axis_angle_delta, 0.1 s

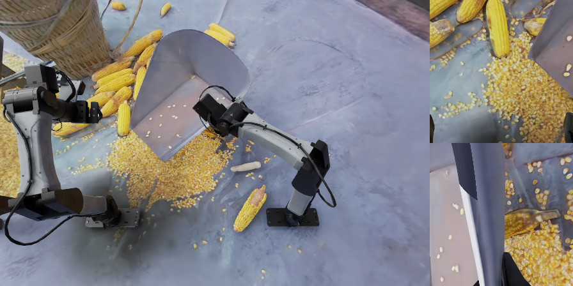R 322 -60 248, 66 2 -75, -58 -63 -52, 4. L 278 392 322, 46 0 -89, 0 -100 0, 98. Camera -166 -32 972, 46 -1 -89, 0 -100 1

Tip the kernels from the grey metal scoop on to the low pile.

right position: 1.2 -2.1 1.5; rotation: -0.49 -0.71 -0.51 9.0; gripper: 0.0
left position: 0.0 0.0 0.0
